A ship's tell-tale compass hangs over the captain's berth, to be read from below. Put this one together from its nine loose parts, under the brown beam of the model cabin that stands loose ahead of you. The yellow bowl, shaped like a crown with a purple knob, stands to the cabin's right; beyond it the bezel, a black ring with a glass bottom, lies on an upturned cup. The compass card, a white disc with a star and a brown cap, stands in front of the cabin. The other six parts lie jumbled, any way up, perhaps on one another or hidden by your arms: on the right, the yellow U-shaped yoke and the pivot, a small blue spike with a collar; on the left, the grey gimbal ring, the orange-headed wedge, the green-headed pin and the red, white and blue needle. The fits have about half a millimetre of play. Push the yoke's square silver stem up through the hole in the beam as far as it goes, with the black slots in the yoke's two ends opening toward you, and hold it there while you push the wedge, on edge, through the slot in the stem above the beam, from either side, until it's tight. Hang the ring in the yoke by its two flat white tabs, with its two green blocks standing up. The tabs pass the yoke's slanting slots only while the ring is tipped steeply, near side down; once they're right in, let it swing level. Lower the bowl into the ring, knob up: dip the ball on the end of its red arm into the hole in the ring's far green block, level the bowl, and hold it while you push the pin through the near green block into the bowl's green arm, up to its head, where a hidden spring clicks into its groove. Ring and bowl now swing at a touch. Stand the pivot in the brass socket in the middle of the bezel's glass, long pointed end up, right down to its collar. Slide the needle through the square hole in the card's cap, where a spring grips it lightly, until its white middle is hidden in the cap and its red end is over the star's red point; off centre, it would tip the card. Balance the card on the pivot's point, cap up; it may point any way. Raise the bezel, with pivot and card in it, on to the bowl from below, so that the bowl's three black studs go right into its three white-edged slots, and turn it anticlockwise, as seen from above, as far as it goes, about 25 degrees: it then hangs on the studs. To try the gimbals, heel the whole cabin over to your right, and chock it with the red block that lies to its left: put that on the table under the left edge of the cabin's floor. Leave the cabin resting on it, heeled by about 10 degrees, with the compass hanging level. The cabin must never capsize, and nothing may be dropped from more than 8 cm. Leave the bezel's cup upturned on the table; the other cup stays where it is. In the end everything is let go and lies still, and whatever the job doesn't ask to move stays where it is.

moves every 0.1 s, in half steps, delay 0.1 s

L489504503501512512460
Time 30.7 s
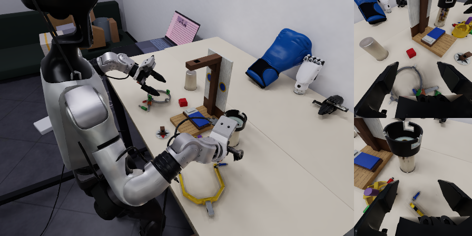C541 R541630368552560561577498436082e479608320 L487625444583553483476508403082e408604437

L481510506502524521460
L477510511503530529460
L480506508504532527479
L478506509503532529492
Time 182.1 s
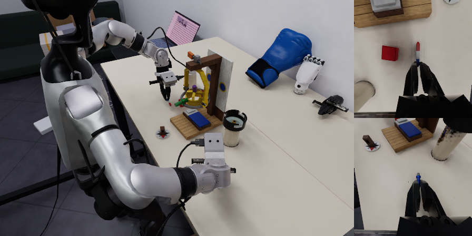C541 R527637362504565576600496498006e485589309 L491639443512594468408498461006e448569445

R511436505483470467496
R512436506484470465496
R512442506483470467496
R512446506483470467496
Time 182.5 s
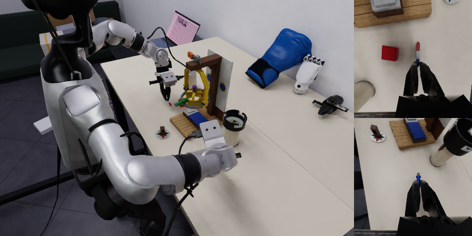C541 R527628361503574567597481516006e486581308 L491639443512594468408498461006e448569445

R513446509483470467496
R512450508482470466496
R513452509482470466496
R512454511482470466496
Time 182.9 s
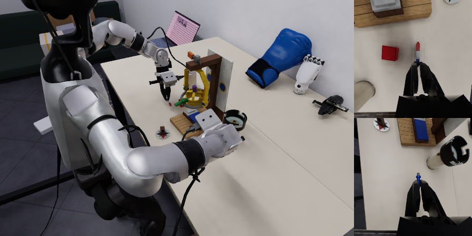C541 R529620361506582557587467537006e488576308 L491639443512594468408498461006e448569445

R514458512481470468496
R514460512479470467496
R517462515479470467496
R513468518481468468496
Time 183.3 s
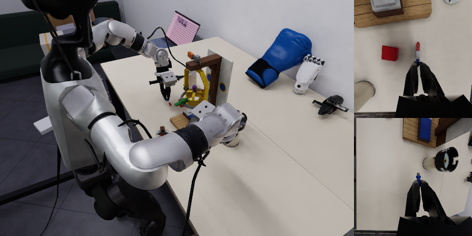C541 R531615362511587549575461553006e489574310 L491639443512594468408498461006e448569445

R515470519481468468496
R515472519481470468496
R517472524479470467496
R518474527479470467496
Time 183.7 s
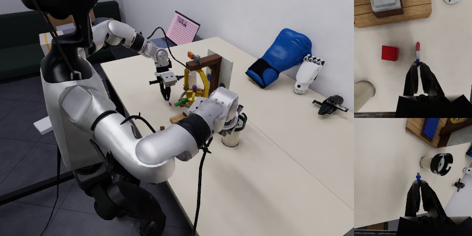C541 R534611364518590539558458570006e492573313 L491639443512594468408498461006e448569445

R519476528479468467496
R519480525479470467496
R519482528480470469496
R520482531480470469496
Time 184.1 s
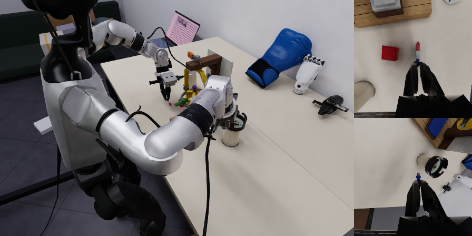C541 R537609368529591530535461585006e496574317 L491639443512594468408498461006e448569445

R522484536479468467496
R524486532479470467496
R525488535479470467496
R526488538479472467496
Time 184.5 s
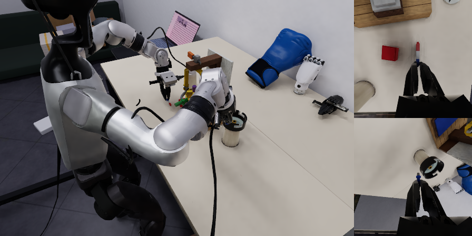C541 R540608374539589524512469594006e499574323 L491639443512594468408498461006e448569445

R526490542479472467496
R525490544479470467496e515488537
R526494545479470467496e514488539
R526496547478470469496
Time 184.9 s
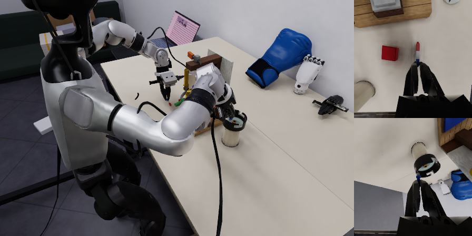C541 R544609380552583519492482598006e502575329 L491639443512594468408498461006e448569445

R524504546481472472496
R524498541484476474496
R521496538487482478496
R516490531491486482496
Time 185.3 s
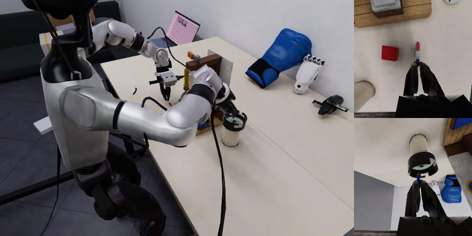C541 R547612386559579518478495597006e503575334 L491639443512594468408498461006e448569445

R510494521497490489496
R506496514499494493496
R503498517503494495496
R502502514502496496496
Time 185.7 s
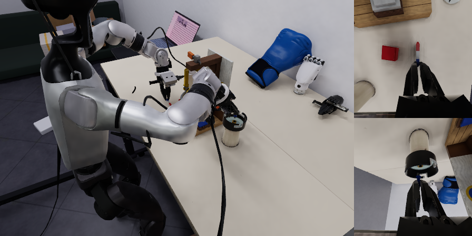C541 R548614387561577517475499597006e503576337 L491639443512594468408498461006e448569445

R502502514502496496496
R502502514502494496496
R503496513502496496496
R503490513502496496496
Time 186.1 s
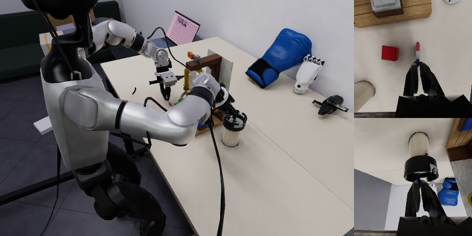C541 R548616388561577517474499597006e503577337 L491639443512594468408498461006e448569445

R503486513503496495496
R502486514502496496496
R502484514504496497496
R500484513504496497496
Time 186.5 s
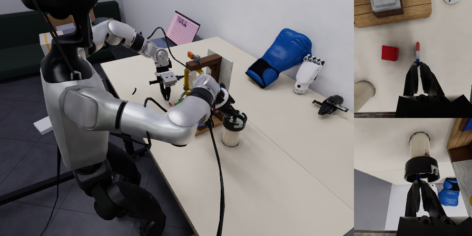C541 R548617388562577517475499597006e503577337 L491639443512594468408498461006e448569445

R502486510
R501488507
R502492505
R501496503
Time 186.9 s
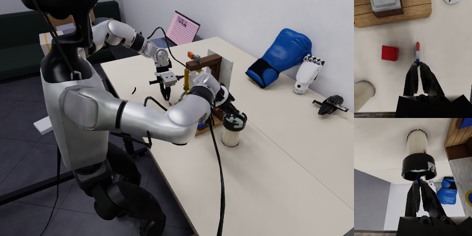C541 R549615389562576519473498596006e503577337 L491639443512594468408498461006e448569445

hold
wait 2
R500506500
R502512501
R500512500
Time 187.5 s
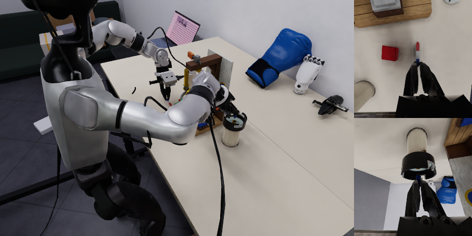C541 R549615389563576519473498596006e503577337 L491639443512594468408498461006e448569445

R499516497
R500518496
R499516497
R499514497
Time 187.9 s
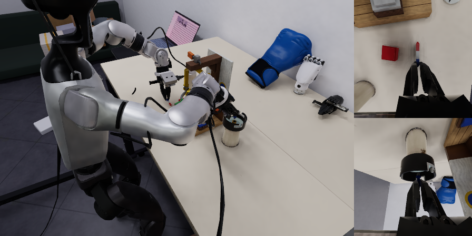C541 R549616390563575520473498596006e503577337 L491639443512594468408498461006e448569445

R500514496
R500514496
R499514497
R499514497
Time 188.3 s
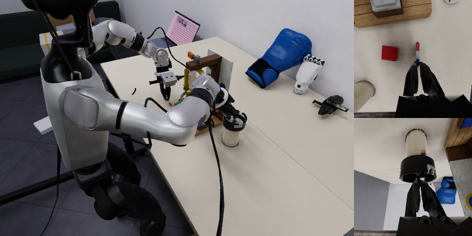C541 R549617390563575520473498596006e503578338 L491639443512594468408498461006e448569445

R499516497
R497516496
R497516496
R497516496
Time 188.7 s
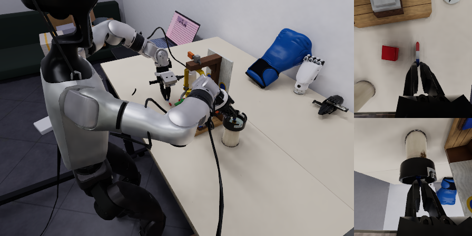C541 R549618390563575520473497596006e503578338 L491639443512594468408498461006e448569445

R497516496
R497516496
R496516495
R496516495
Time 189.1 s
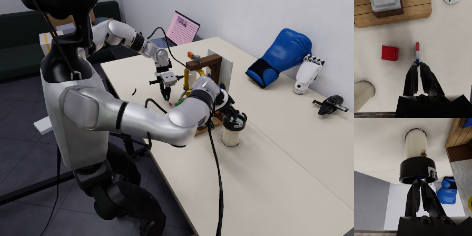C541 R549618390564575520473497596006e503579338 L491639443512594468408498461006e448569445

R494514495
R494514495
R500500500500500500496
R500500500
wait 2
R498498499
R497494496498500504496
R496492495
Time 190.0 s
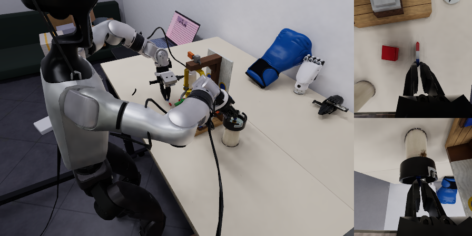C541 R549618390564575520473497596006e503579338 L491639443512594468408498461006e448569445

R496488494
R498486495
R501486498
R502488501
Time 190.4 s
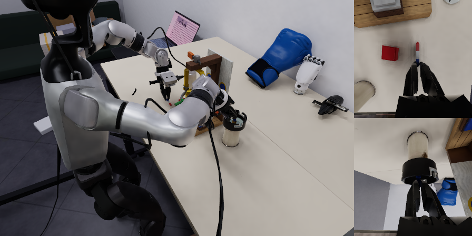C541 R549618389562576519473498596006e503578337 L491639443512594468408498461006e448569445

R502490501
R504488502
R504488502
R502490501
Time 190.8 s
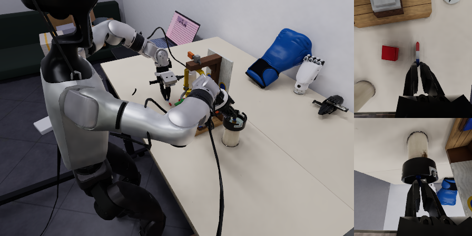C541 R549618389563576519473498596006e503578337 L491639443512594468408498461006e448569445

R500496500
hold
hold
hold
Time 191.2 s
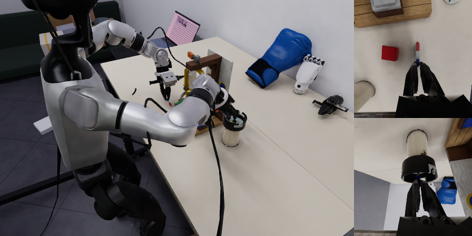C541 R549617389563575519473498596006e503578337 L491639443512594468408498461006e448569445

hold
R502502501
R501504503502500501496
R502506501
R501508503
R500508500
R501510498
R499510497
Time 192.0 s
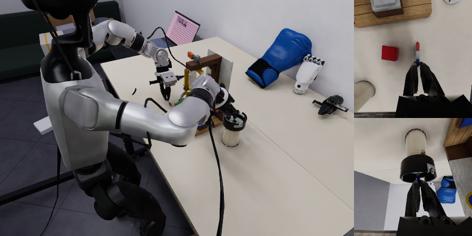C541 R549617390563575521473496596006e503578337 L491639443512594468408498461006e448569445

R499510497
R499508497
R499508497
R499508497
R498508499
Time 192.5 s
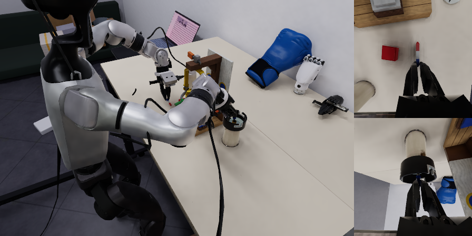C541 R549618389562576521473496596006e503578337 L491639443512594468408498461006e448569445

R500506500
R501506503
R502506501
R503506499
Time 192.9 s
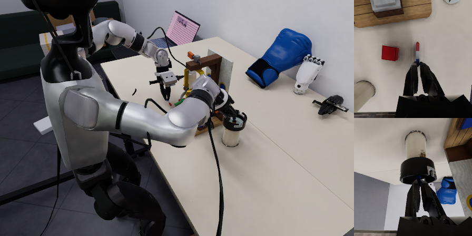C541 R549618390562576520473496596006e503578337 L491639443512594468408498461006e448569445

R501504498
R499504497
R497504496
R497504496
R496504498
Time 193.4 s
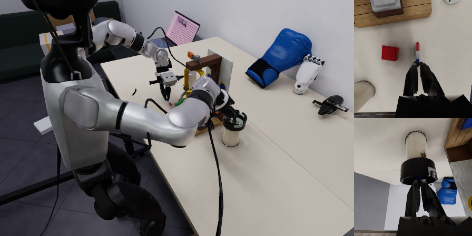C541 R549619389562576520473496596006e503579337 L491639443512594468408498461006e448569445

R497504501
R499506502
R500510500
R500512500
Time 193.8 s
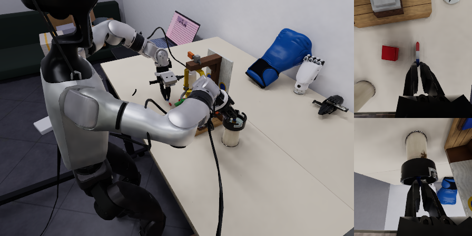C541 R549619389562575520473496596006e503579337 L491639443512594468408498461006e448569445

R499512502
R499510502
R497506501
R497504501
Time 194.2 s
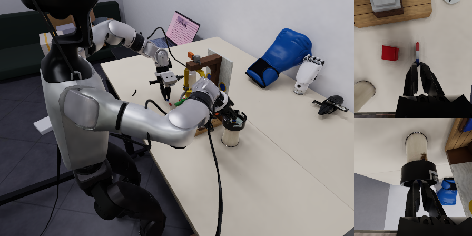C541 R549620389562576520473496596006e503579337 L491639443512594468408498461006e448569445

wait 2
R500504500499500502516
R500502500499500502516
R500502500499500502512
hold
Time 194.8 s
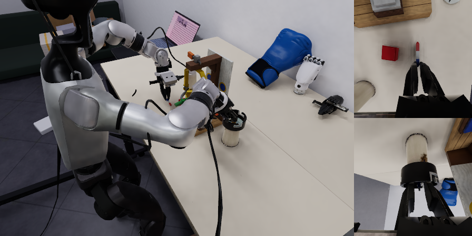C541 R549621389562576520473497596020e503579337 L491639443512594468408498461006e448569445

hold
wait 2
R494480499
R487460495
R480448494
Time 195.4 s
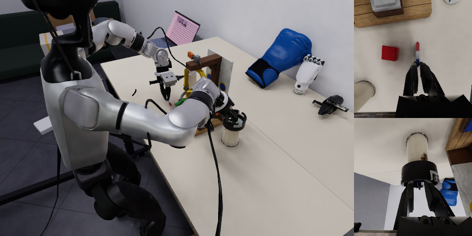C541 R549619389562576519474497596021e503579337 L491639443512594468408498461006e448569445

R478444495
R474464489510508512516
R471482483517516524516
R469496482522522531508
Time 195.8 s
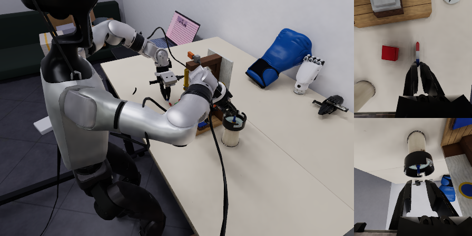C541 R545611387560577520476494597031e503576334 L491639443512594468408498461006e448569445

R468502484523524534500
R467504485523524534500
R466502487523524534500
R465502489523524534500
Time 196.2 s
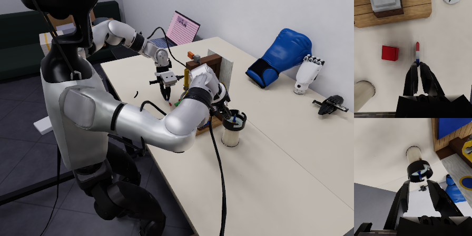C541 R539612384546586523495477597036e502576330 L491639443512594468408498461006e448569445

R464504491523524534500
R464506491523526534500
R463506493523526534500
R462506494523524534500e490492475
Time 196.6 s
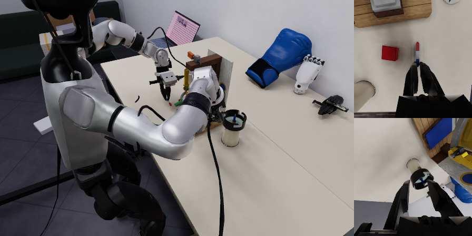C541 R534613383534590528513466593036e501577327 L491639443512594468408498461006e448569445

R462506496521524533500e490490475
R459512497520524535500
R454514501522524536500
R458512499522526536500
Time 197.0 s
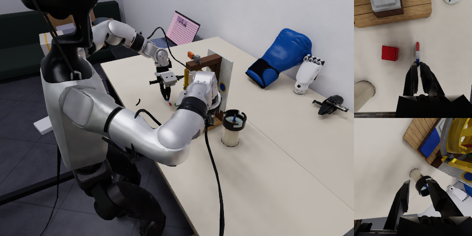C541 R527615382520591535534460585036e499577323 L491639443512594468408498461006e448569445

R461510502523526534500
R460510504523524534500
R459512506521524533500
R458512508521524533500
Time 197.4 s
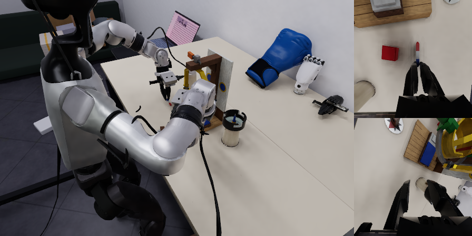C541 R520617383507589545555459573036e497579319 L491639443512594468408498461006e448569445

R457514509521526533500
R457514509521526533500
R457516509521524533500
R456516511521524533500
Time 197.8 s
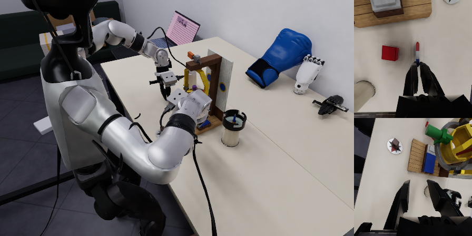C541 R512621385497582557575464556036e494583316 L491639443512594468408498461006e448569445

R455516513522524531500
R452518518523524534500
R452518518523524534500
R452520520521524533500
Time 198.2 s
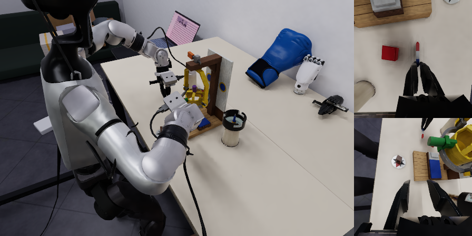C541 R505624387492574567587473541036e490587313 L491639443512594468408498461006e448569445

R450520519521524533500
R452522520520522531500
R455520517518518527500
R463516515513514522500
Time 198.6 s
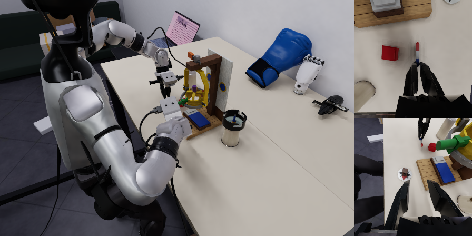C541 R497628391490562578597487523036e486594312 L491639443512594468408498461006e448569445

R467512512511510519500
R469510511508508515500
R470510510507506513500
R472512506507504513500
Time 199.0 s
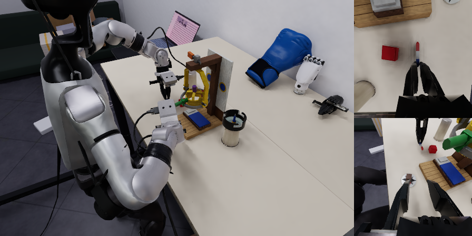C541 R494630394491556582598493516036e483598312 L491639443512594468408498461006e448569445

R473512504505502512500
R475510505505502512500
R477512506503504511500
R479512502502504510500
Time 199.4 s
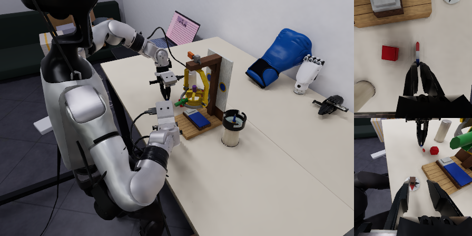C541 R491631395490553584599498513036e481600312 L491639443512594468408498461006e448569445

R483508498501502507500
R486506497
R486504497
R486504497
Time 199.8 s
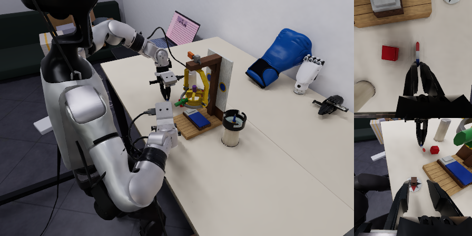C541 R491632396491552585599499511036e480601313 L491639443512594468408498461006e448569445

R486504497
R489502499
R491500500
R494500499
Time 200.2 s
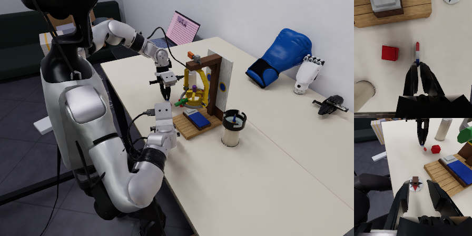C541 R490632395490552585599501511036e480601312 L491639443512594468408498461006e448569445

hold
hold
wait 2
R497516510
R494532520500504500500
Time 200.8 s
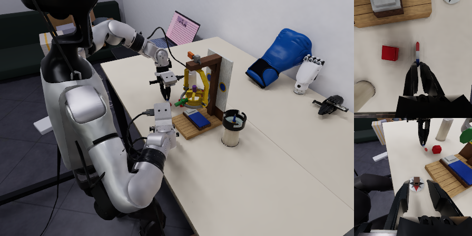C541 R488632396489551585599502512036e479602313 L491639443512594468408498461006e448569445

R500544522
R503544520
R505534516
R505524512
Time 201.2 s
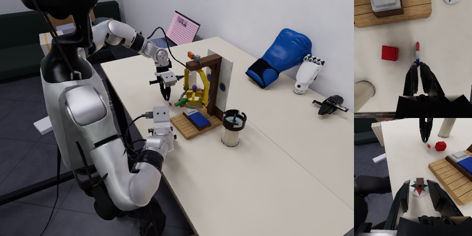C541 R487638399490551585599503510036e478605316 L491639443512594468408498461006e448569445

R504514505
R504506502
R504502502
R504502502
